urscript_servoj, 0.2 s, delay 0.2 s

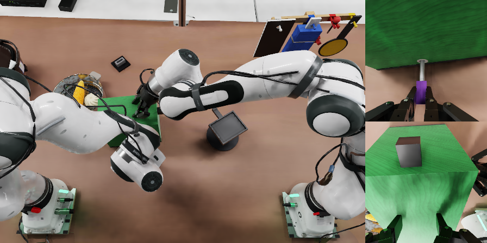R joints 36 30 31 -104 16 159 129, 308 182 215, -7 57 -82, -99 -12 1, 57. L joints -63 17 -15 -145 55 132 -129, 174 196 28, 49 32 -81, 12 -95 -30, 16. Camera -151 -7 1105, 42 0 -91, 2 -100 1
servoj([0.6215, 0.5280, 0.5342, -1.8089, 0.2865, 2.7714, 2.2468]) # right
rq_move(94) # right
servoj([-1.1018, 0.2948, -0.2662, -2.5356, 0.9648, 2.3029, -2.2457]) # left
rq_move(209) # left

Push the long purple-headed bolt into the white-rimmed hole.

servoj([0.6226, 0.5648, 0.5285, -1.8137, 0.2771, 2.7675, 2.2287]) # right
rq_move(95) # right
servoj([-1.0749, 0.2881, -0.2339, -2.5312, 1.0007, 2.3112, -2.2210]) # left
rq_move(255) # left
